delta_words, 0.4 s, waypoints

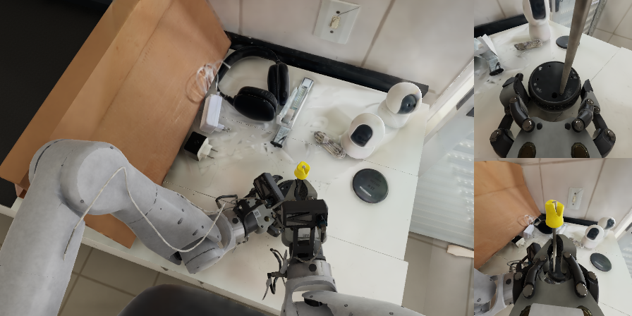R 113 698 251, -5 5 100, 100 -1 5, 6. L 127 875 275, 85 25 46, 47 0 -88, 103. Camera 904, 0 92 40, 100 0 0

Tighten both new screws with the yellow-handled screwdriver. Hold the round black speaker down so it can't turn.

R left 3 down 2 away 1 tipnear 1 cw 12 tipleft 1 close 6 L tipaway 0 close 41
